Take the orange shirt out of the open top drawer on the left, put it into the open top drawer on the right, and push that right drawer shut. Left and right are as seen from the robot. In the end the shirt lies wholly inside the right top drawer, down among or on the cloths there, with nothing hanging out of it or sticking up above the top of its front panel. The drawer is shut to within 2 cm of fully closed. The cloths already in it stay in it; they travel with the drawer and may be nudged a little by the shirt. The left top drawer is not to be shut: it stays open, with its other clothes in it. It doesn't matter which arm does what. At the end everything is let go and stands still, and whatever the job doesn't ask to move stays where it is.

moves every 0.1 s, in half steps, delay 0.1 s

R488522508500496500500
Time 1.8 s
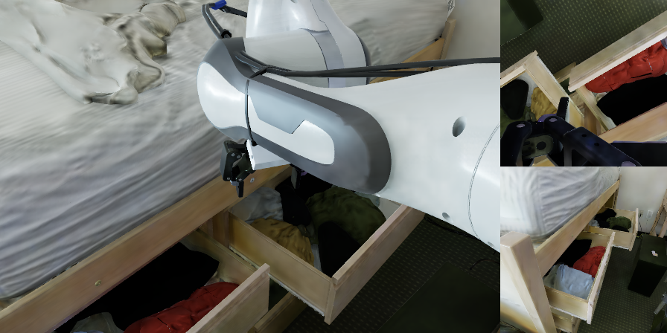C537 R507614390496599511403499475089e556548272

R477544515500492500500
R457580530500486500500
R444608540500480500500
R432630548500474500500
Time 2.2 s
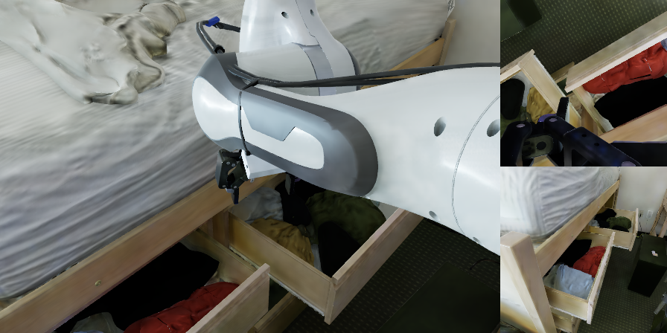C537 R504620392496599511404499472089e555547275

R426642553500472500500
R420648556499472502500
R417648556499470502500
R416648558499470502500
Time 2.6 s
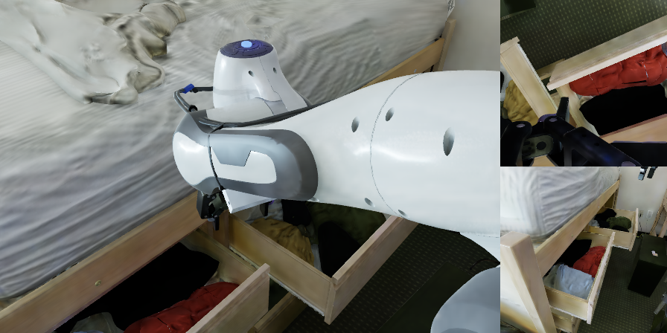C537 R494641399495599511408500460089e549545288

R416648558499470502500
R416646561499472502500
R414644564497472503500
R411642567497472503500
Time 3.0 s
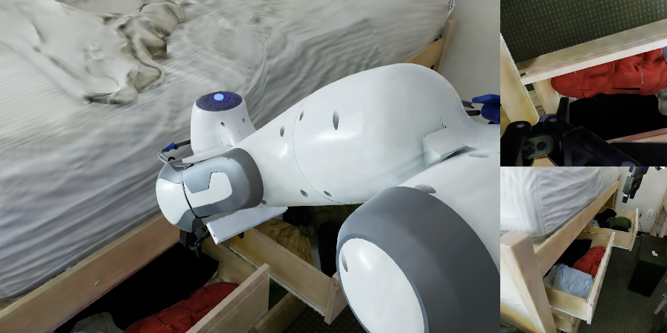C537 R483664405495599510415501447089e539547305

R410644571497472503500
R414636569499472502500
R418628565500474503500
R430602556500480503500
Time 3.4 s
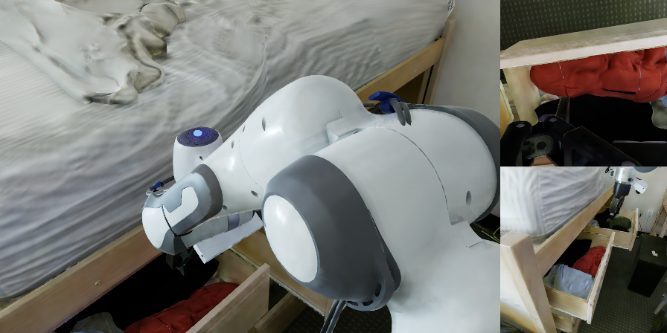C537 R473685412494600508423500436089e528554322

R442580548500484503500
R461546538500488503500
R473518530502492504500
R482502522503494503500
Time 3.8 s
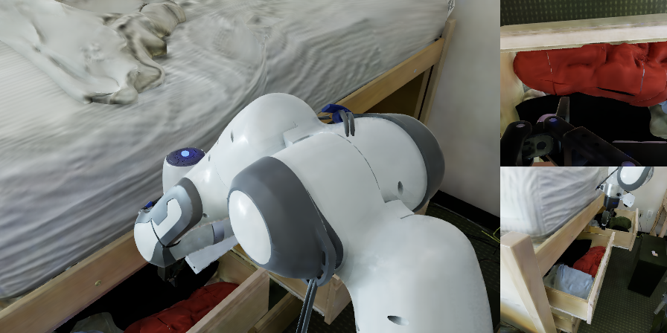C537 R466698417494600506428500431089e521562333

R487494515
R490492512
R491494511
R494496508
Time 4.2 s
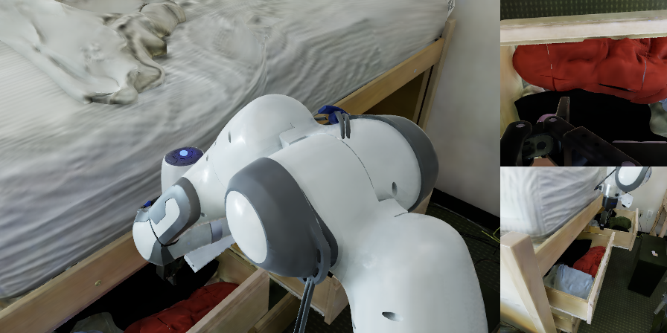C537 R465698418493600507428500430089e521563334

R496500505
R496502502
hold
hold
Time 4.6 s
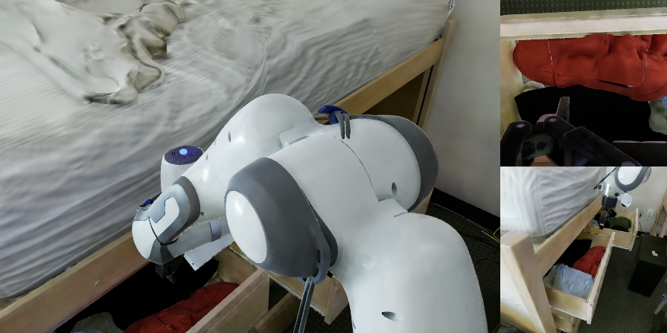C537 R464697419493599507429500429089e521563334

hold
hold
hold
hold
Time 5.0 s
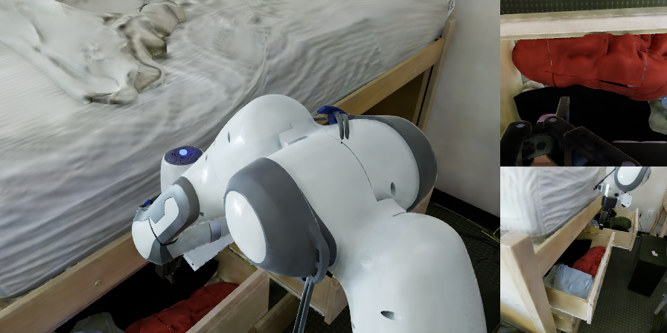C537 R464698419493599507429500429089e520564335

R496528502
R492556506500502503500
R485598511
R482626516
